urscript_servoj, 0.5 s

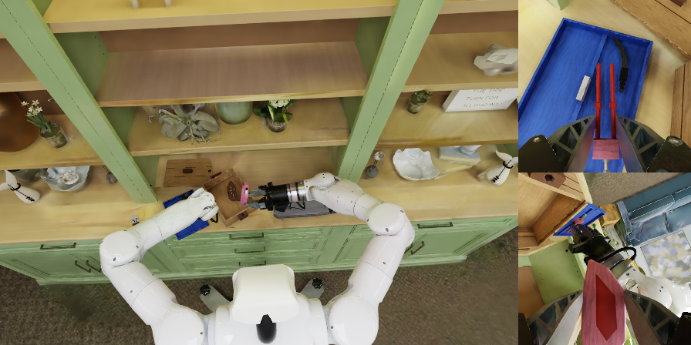R joints 7 -50 -42 -77 -71 10 -58, 473 35 222, 1 98 -20, -92 8 37, 44. L joints -4 -45 26 -94 -157 -9 68, 517 273 40, 34 30 -89, 66 -75 0, 20. Camera -85 4 1265, 54 -2 -84, -7 -100 -2
servoj([0.1289, -0.8731, -0.7352, -1.3462, -1.2359, 0.1691, -1.0063]) # right
rq_move(126) # right
servoj([-0.0684, -0.7774, 0.4557, -1.6411, -2.7354, -0.1580, 1.1863]) # left
rq_move(196) # left

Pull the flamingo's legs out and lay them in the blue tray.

rq_move(255) # right
servoj([-0.0411, -0.7865, 0.4684, -1.6282, -2.7138, -0.1825, 1.1596]) # left
rq_move(255) # left
